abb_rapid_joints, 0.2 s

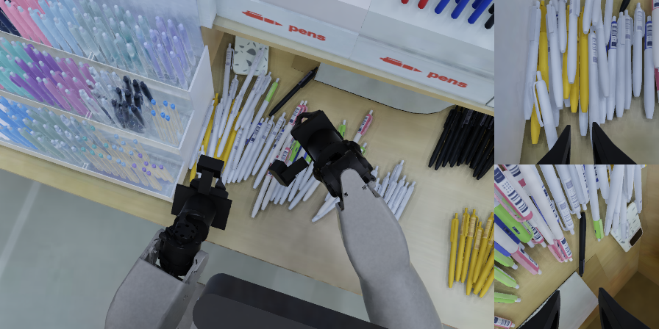R joints -8 -16 37 110 83 15 62, 513 57 92, 53 41 -74, 33 71 63, 33. L joints -36 7 -8 -130 12 47 -16, 358 191 49, 71 2 -71, 3 -100 0, 18. Camera 154 53 1193, 22 7 -97, 32 -95 0
T_ROB_R: MoveAbsJ [-7.7,-16.2,36.6,110.0,83.0,14.9,62.4], vmax, fine, tool0;
T_ROB_R: g_MoveTo 32.6;
T_ROB_L: MoveAbsJ [-35.9,6.6,-7.8,-130.3,12.0,47.3,-16.4], vmax, fine, tool0;
T_ROB_L: g_MoveTo 17.8;

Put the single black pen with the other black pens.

T_ROB_R: MoveAbsJ [-14.0,-11.3,40.4,104.0,84.5,15.7,72.6], vmax, fine, tool0;
T_ROB_R: g_MoveTo 32.1;
T_ROB_L: g_MoveTo 17.6;
